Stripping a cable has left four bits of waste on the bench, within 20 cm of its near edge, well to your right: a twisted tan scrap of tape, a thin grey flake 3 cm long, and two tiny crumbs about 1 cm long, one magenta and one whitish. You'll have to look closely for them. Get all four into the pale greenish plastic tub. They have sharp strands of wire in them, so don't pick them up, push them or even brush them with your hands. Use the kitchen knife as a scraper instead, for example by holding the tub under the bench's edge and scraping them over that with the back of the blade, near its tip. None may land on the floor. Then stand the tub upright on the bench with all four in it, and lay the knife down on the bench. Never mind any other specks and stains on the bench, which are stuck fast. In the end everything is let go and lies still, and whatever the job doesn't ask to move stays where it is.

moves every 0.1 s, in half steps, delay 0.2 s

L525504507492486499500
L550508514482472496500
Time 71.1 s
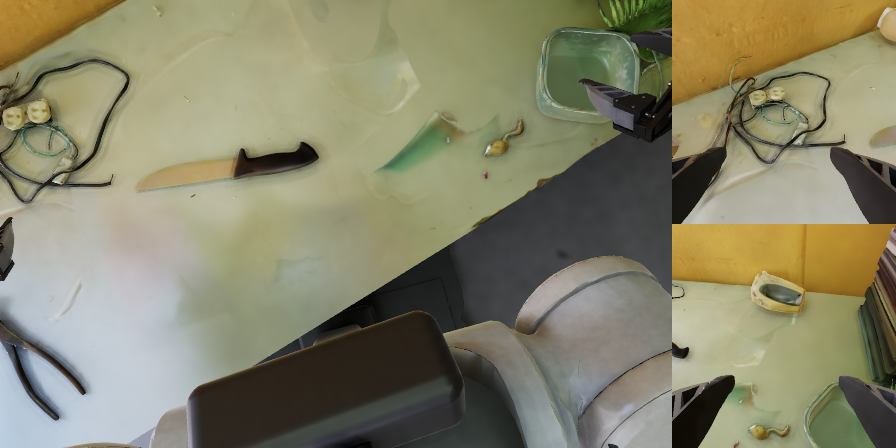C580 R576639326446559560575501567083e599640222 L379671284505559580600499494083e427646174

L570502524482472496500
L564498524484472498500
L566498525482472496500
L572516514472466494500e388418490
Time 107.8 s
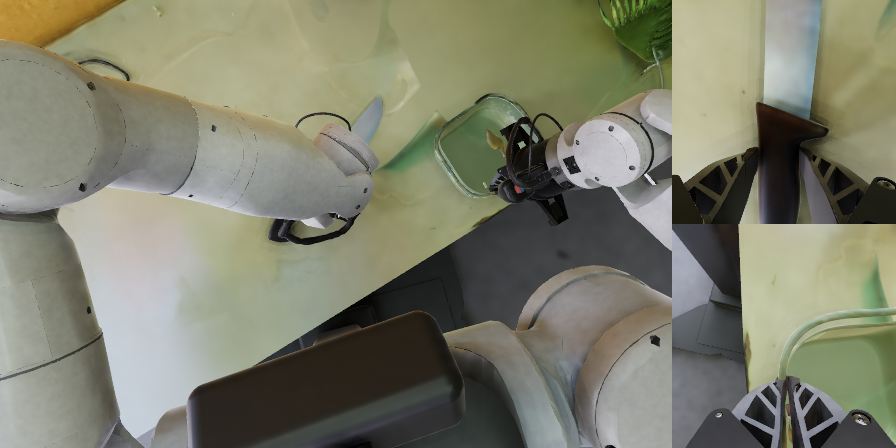C580 R559692300471596497453488587002e619612238 L488702302489598515578518440029e445579283

R502500501498500499526 L499500502500500500515
R500500500500500500526 L499500502500500500515
R500500500500500500517 L499500502500500500512
hold
hold
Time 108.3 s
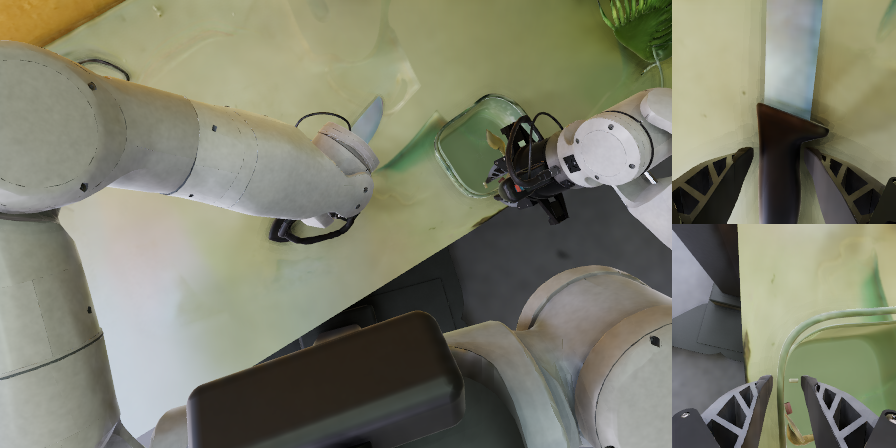C580 R560692301471596497453488587026e619612238 L488702302489598515578518440041e445579283

hold
hold
R501462498499500502518 L500466500500500500508
R501424498499500502518 L500434500500500500508
R500408506503500499524 L501418503502500501506
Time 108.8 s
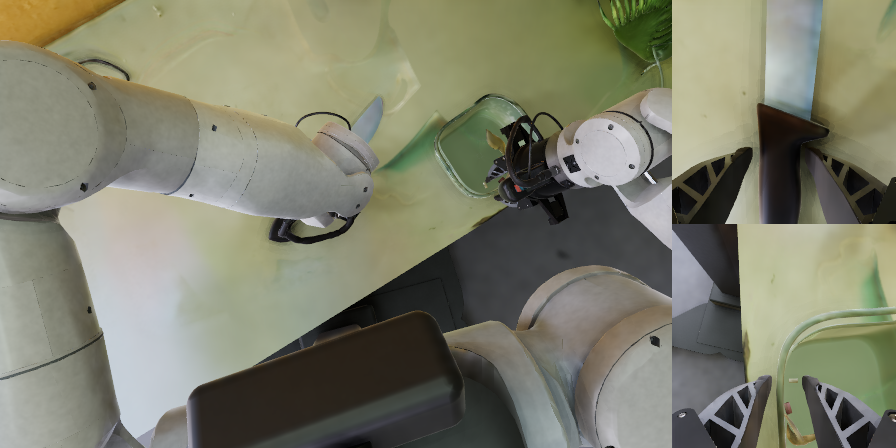C580 R560691300471596497453489587031e619611238 L488701302489598515578518440044e445578283

R499408508503500499516e505482498 L500420500
R499444508504500500508e504480500 L502454501e477478487
R505486504 L500486500e484502496
L500500494
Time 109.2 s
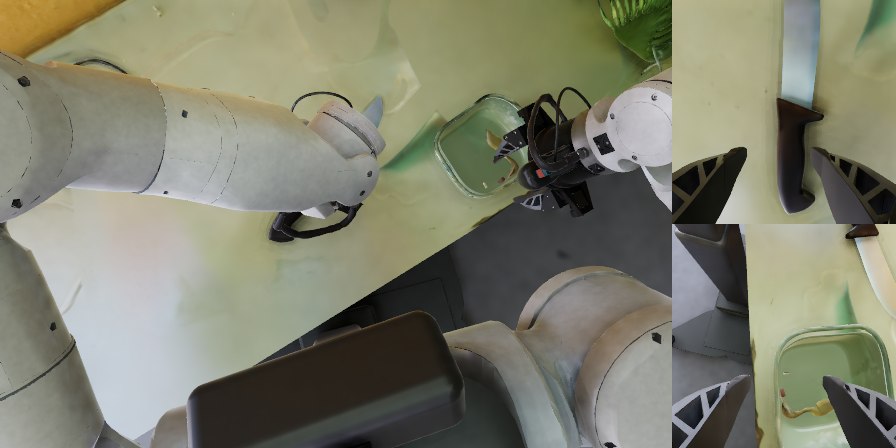C580 R559674300470595496453489588059e619611236 L488686303488598515578518441051e442568279

hold
hold
hold
hold
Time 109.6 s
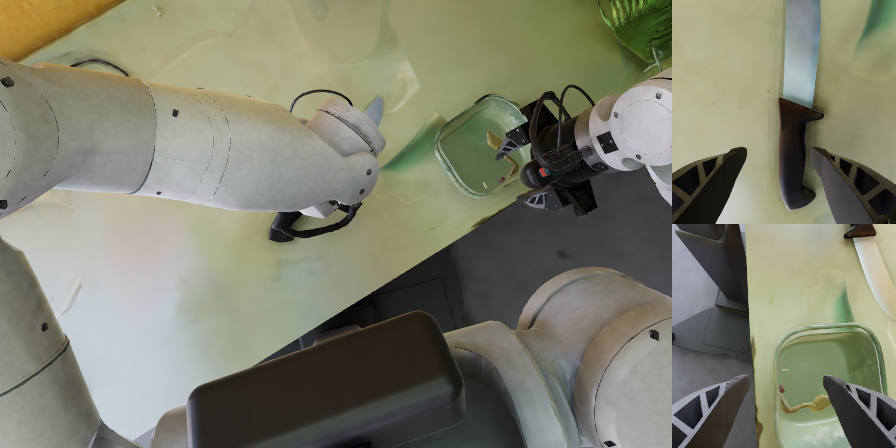C580 R560673300471596497453489587059e619610236 L488685302489598515578518440051e441569279

hold
hold
hold
hold
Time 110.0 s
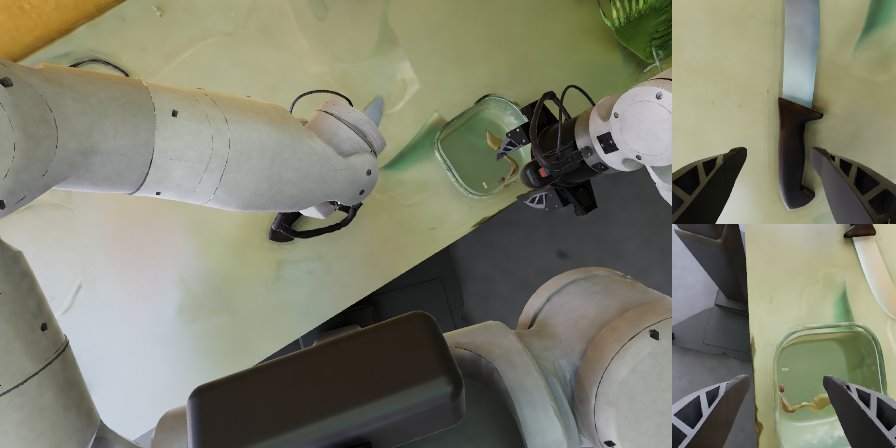C580 R560673301471596497453489588059e619610236 L488685302489598515578518440051e441569279

hold
hold
hold
hold
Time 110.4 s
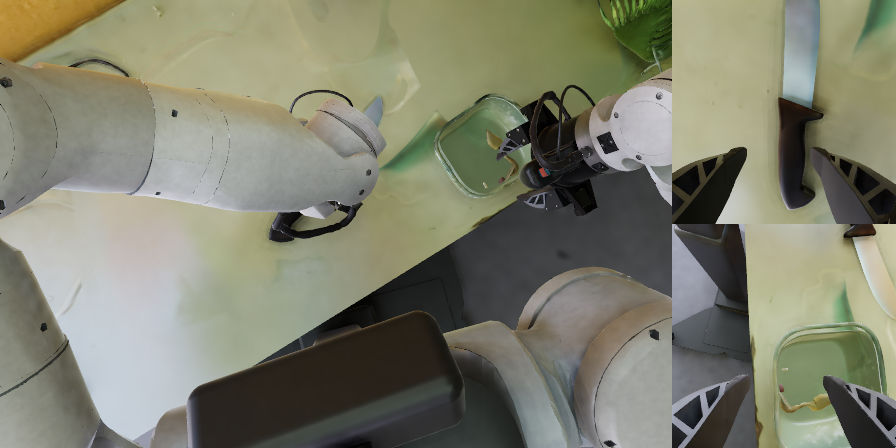C580 R560673301471596497453488587059e619610236 L488685302489598515578518440051e441569279

hold
hold
hold
hold
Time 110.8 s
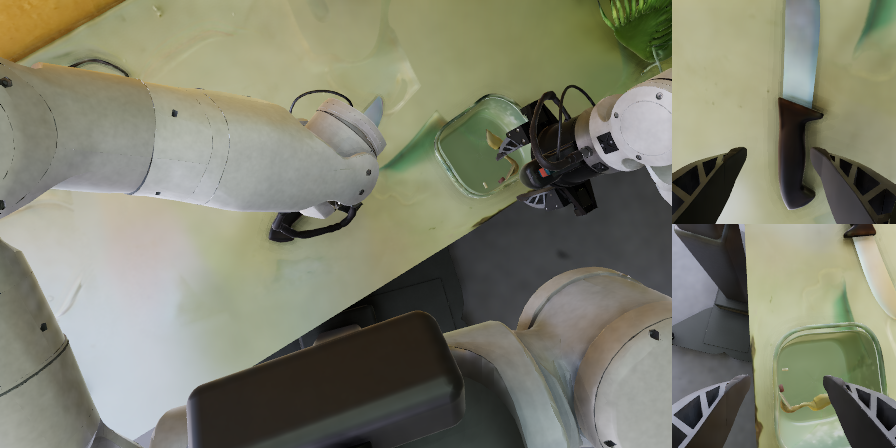C580 R560673301471596497453488587059e619610236 L488685302489598515578518440051e441569279

done
